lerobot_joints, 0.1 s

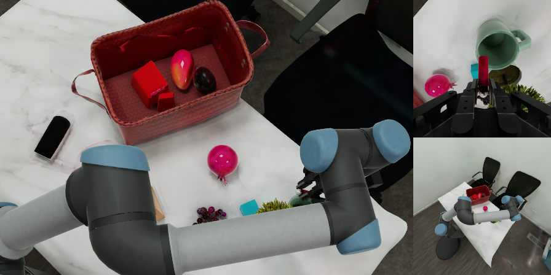R joints -222 -42 41 -66 -92 -1, 600 -381 194, -33 25 -91, -65 -76 3, 16. Camera 240 -377 1399, 25 20 -95, 61 -79 0
{"j1.pos": -222.5, "j2.pos": -41.7, "j3.pos": 41.4, "j4.pos": -65.6, "j5.pos": -92.2, "j6.pos": -0.8, "grip.pos": 19}

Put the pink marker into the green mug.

{"j1.pos": -225.0, "j2.pos": -41.5, "j3.pos": 43.2, "j4.pos": -67.7, "j5.pos": -93.0, "j6.pos": -7.8, "grip.pos": 0}
